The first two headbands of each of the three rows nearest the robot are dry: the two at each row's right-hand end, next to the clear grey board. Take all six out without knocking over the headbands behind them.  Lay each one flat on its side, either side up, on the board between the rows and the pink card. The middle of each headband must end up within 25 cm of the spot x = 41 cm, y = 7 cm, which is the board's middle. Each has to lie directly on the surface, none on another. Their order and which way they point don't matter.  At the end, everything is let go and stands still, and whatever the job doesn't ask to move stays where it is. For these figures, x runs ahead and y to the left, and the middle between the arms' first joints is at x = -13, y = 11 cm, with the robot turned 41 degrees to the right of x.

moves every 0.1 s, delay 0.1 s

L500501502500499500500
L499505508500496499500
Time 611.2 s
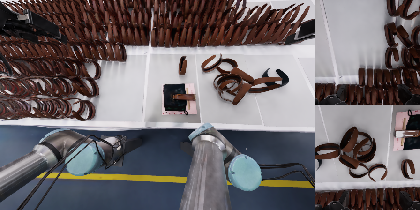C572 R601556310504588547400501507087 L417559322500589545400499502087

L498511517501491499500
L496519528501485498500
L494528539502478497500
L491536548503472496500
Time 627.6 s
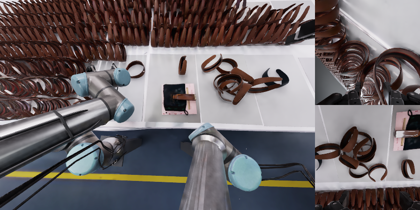C572 R601556310504588547400501507087 L397623326415545527512567427042

L493506493507503502500
L487509500504502501500
L484510505
L485509505
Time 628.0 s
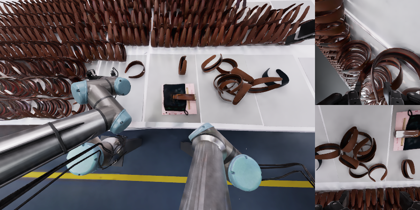C572 R601556310504588547400501507087 L396624323415541533508573432042

L484509507
L483510507
L482511508
L482510508
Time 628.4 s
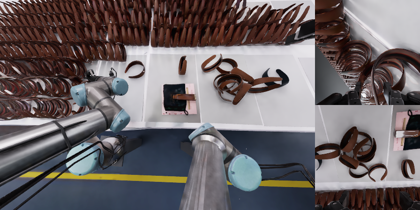C572 R601556310504588547400501507087 L393627325415541534508573432042

L482511508500500500488
L481511508500500500488
L483510508500500500488
L485508506
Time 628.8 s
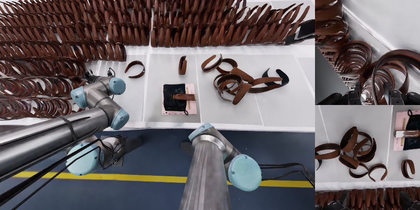C572 R601556310504588547400501507087 L388629327416541534508573432038

L487507505500500500480
L491505503500500500470
L494503502500500500470
L497501501500499501470
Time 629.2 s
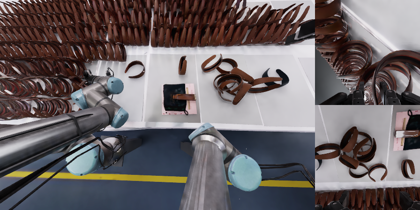C572 R601556310504588547400501507087 L386631329416541534508573432025

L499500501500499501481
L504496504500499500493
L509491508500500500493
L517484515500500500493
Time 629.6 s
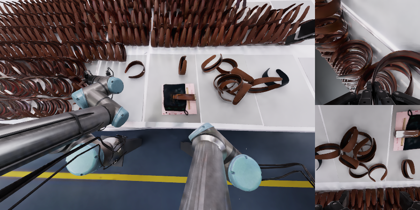C572 R601556310504588547400501507087 L385631329415541534508573432006

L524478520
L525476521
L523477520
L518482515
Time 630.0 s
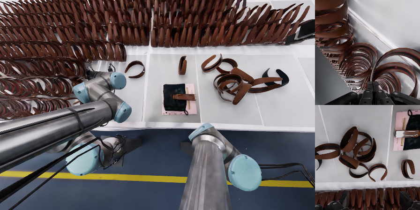C572 R601556310504588547400501507087 L390627334415541534508573432002

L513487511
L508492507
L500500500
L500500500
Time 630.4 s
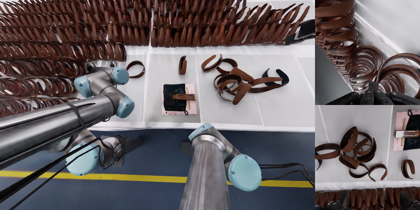C572 R601556310504588547400501507087 L394623337415541534508573432000

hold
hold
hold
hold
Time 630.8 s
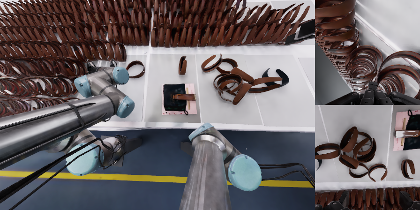C572 R601556310504588547400501507087 L394623337415541534508573432000

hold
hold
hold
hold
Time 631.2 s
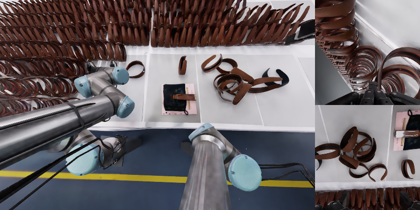C572 R601556310504588547400501507087 L394623337415541534508573432000

L502500498498500501500
L504499497496501502500
L506499495494501503500
L508498495493501503500
L508498495493501502500
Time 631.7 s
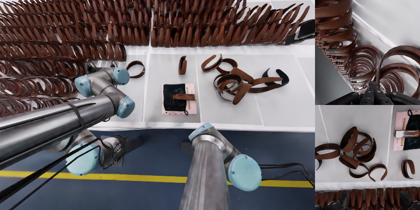C572 R601556310504588547400501507087 L394623336415541533507571430000

L507498496494501502500
L507498496494501502500
L506498497495501502500
L506499497496501502520
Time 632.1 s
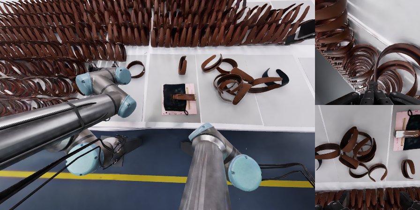C572 R601556310504588547400501507087 L395623334414541531505567426000

L505499498496501502520
L505499498496501501520
L505499498497501501520
L505499498497501501508
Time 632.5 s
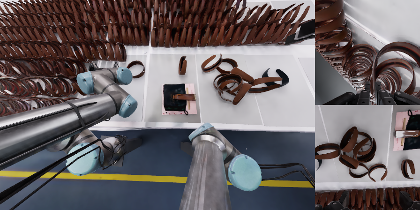C572 R601556310504588547400501507087 L396623333414540530503564424016

L505499498497501501500
L504498498497501501500
L504498498497501501500
L504498498497501501500
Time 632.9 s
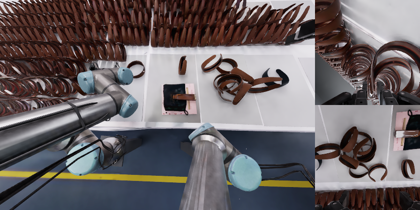C572 R601556310504588547400501507087 L397623333414540530502562422020

L504499499497500501500
L504499499497500501522
L504499499497500501522
L504499499497501501522
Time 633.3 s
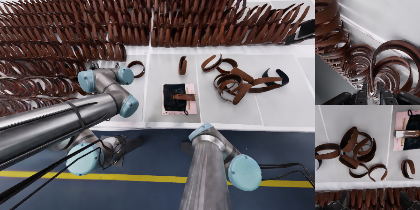C572 R601556310504588547400501507087 L398623332413541529502560420020

L504499499498501501522
L503499500498501501511
L502499500
L502499501
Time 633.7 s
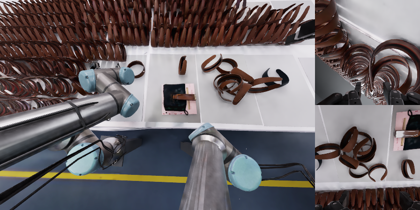C572 R601556310504588547400501507087 L398623332413540528501559419042

hold
hold
hold
hold
